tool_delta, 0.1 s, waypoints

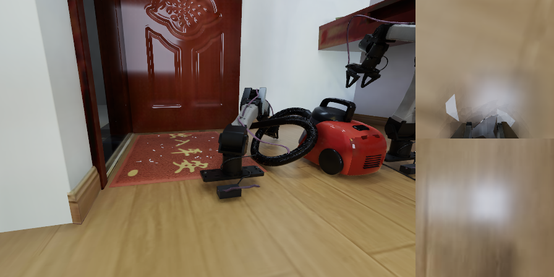R 736 -13 1032, -11 89 45, 97 0 25, 90. L 409 284 1182, 60 71 36, 53 -2 -85, 13. Camera 306, 0 24 97, 100 0 0

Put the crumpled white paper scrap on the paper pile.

R500500500 L503499498501501500498
